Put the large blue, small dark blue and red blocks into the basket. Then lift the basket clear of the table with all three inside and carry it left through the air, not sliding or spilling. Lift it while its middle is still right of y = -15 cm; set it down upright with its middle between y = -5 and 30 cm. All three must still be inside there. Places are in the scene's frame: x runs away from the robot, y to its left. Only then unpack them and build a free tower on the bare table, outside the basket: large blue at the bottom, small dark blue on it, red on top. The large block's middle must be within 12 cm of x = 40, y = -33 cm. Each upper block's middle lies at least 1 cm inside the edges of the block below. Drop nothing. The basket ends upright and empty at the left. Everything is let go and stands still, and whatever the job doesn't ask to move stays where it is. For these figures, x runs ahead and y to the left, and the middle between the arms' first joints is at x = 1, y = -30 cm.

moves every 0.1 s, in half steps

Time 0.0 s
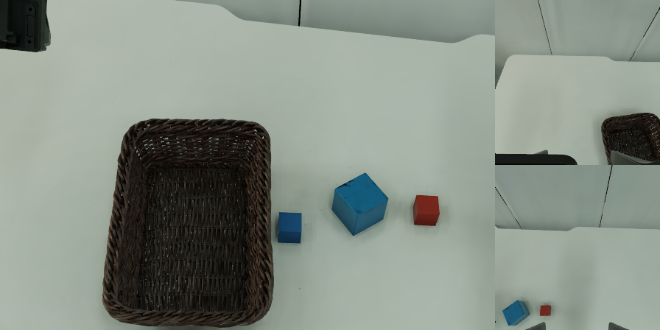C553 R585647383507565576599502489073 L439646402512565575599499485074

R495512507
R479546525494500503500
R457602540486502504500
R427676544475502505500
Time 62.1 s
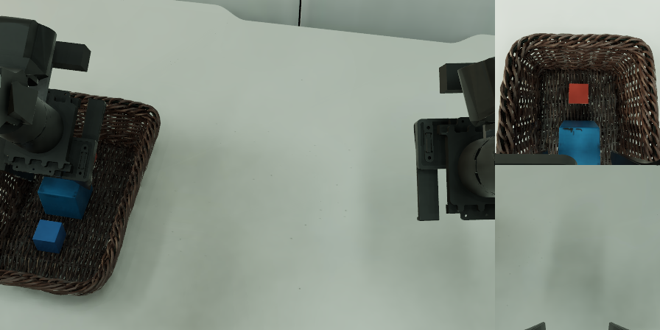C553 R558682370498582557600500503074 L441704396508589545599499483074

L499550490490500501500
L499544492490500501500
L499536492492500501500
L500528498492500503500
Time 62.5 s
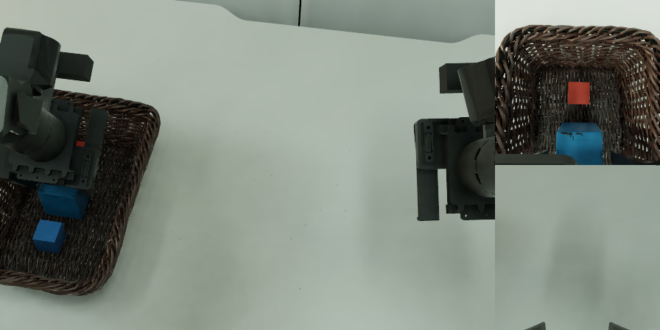C553 R558682370498582557600500503074 L441708396508589544599499483074

L500524502492500503500
L501522504492500501500
L502516514
L503512522
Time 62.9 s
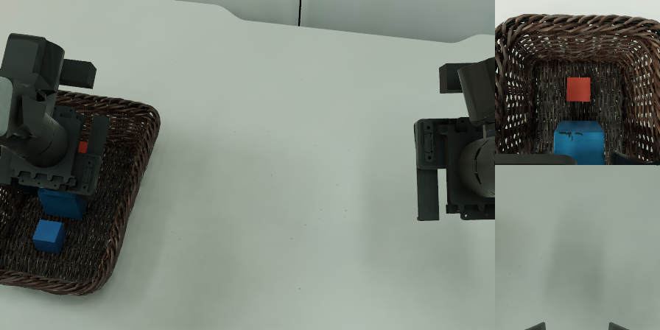C553 R558682370498582557600500503074 L441711395507591541599500483074

L503508524
L503504522
L502502518
L502502518
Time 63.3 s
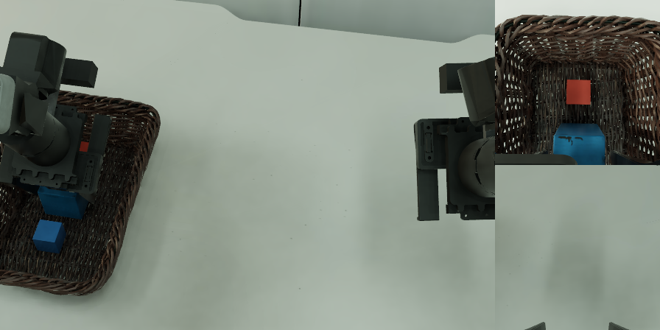C553 R558682370498582557600500503074 L441711396507591541599500483074

L502502518
L502502512
L501502504
hold
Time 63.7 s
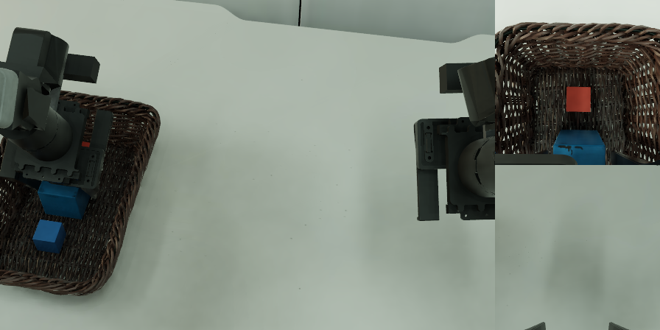C553 R558682370498582557600500503074 L441711398507591541599500483074

hold
hold
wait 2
L500502500500500500460
L500502500500500500460
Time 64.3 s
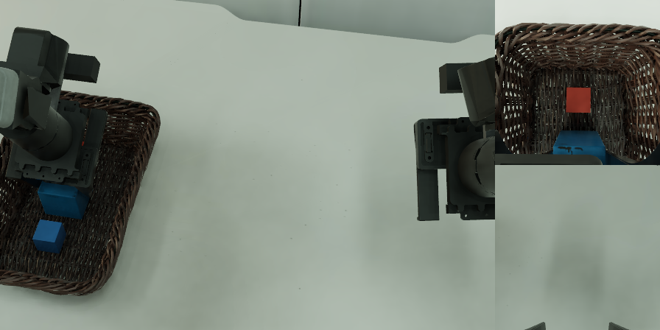C553 R558682370498582557600500503074 L441711398507591541599500483047

L498500500500500500460
L498500500500500500460
L500500500500500500460
L502500500500500500460
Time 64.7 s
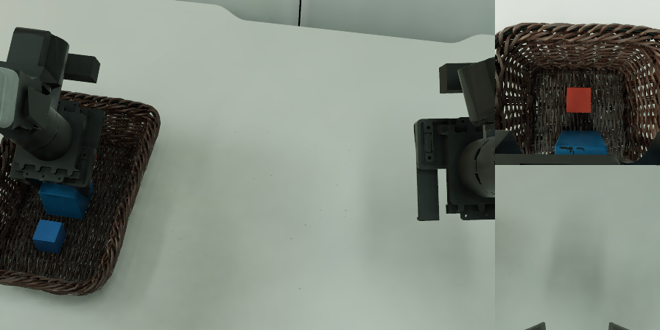C553 R558682370498582557600500503074 L441711398507591541599500483047

L501488508504500499490
L502476518508500499490
L507452533516500498490
L508430545522500497490
L507408535520500497490
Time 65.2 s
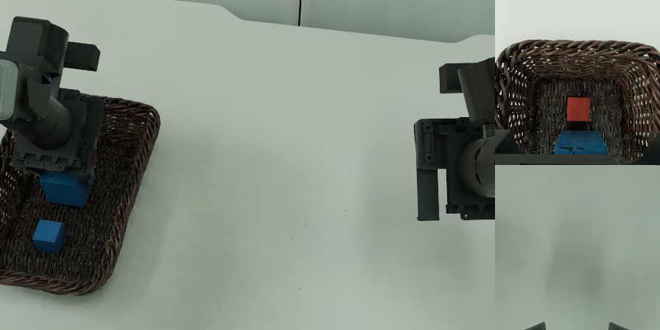C553 R558682370498582557600500503074 L442707401508589544599500483047

L505392524516500498490
L518390514512508498490
L533396508510514499490
L555418492504522499490
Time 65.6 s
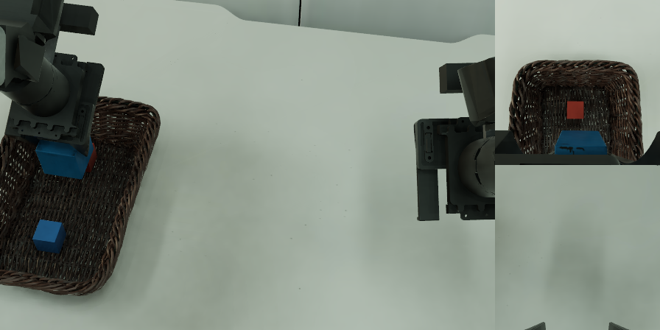C553 R558682370498582557600500503074 L444694402509589544598500480047

L572436480500528500490
L579458471498528500490
L581472471498526500490
L583486473498522500490
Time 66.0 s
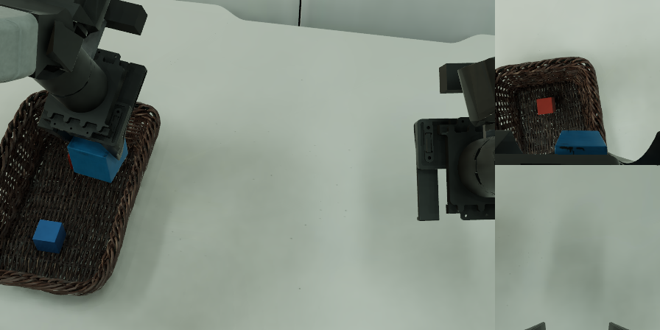C553 R558682370498582557600500503074 L457689397514591539594500466047

L584496477498520500490
L582510481498516502490
L580520483498516502490
L579522487500514502490
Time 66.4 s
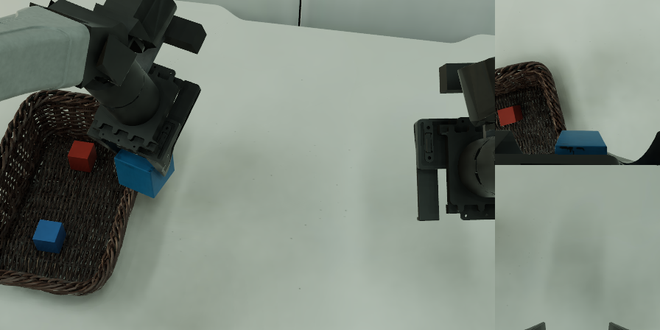C553 R558682370498582557600500503074 L471692393519592534589499454047

L580518495504514499490
L581516499506514499490
L580516497506514499490
L576516494506512499490
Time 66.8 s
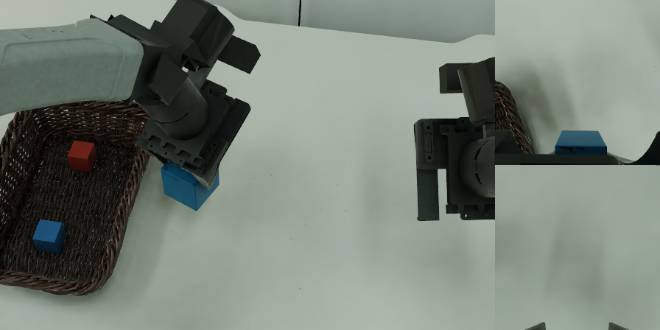C553 R558682370498582557600500503074 L485696392523592533584499445047

L573516490506512499490
L568522493506512499490
L564530495504510499490
L551546505504508499490
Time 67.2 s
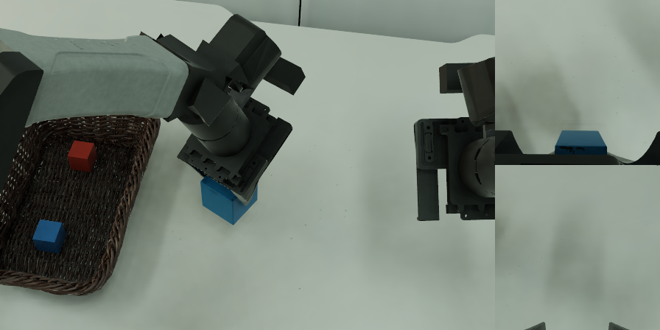C553 R558682370498582557600500503074 L496701390526591532579498439047

L538556513504504501490
L522542511
L511538507
L511530507
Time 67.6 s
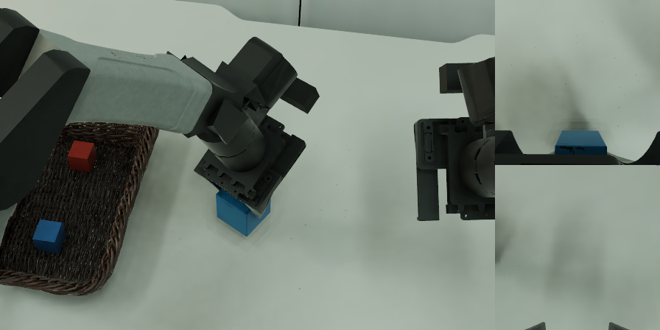C553 R558682370498582557600500503074 L500710392527591533578499438047

L506532503
L499526494
L495528491
L492530489
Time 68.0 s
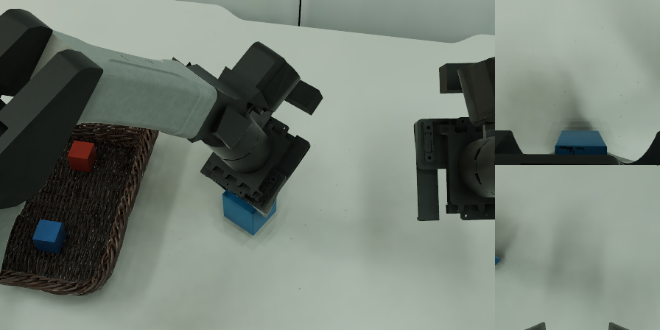C553 R558682370498582557600500503074 L501712394528590534578499438047

L492528487
L492526487497500506490
L495522493
L497518494
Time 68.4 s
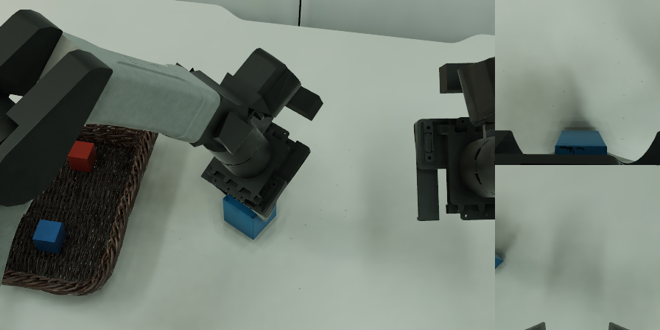C553 R558682370498582557600500503074 L501715393527591533578499438047

L504512499
L509506505
L511502507
L506502503
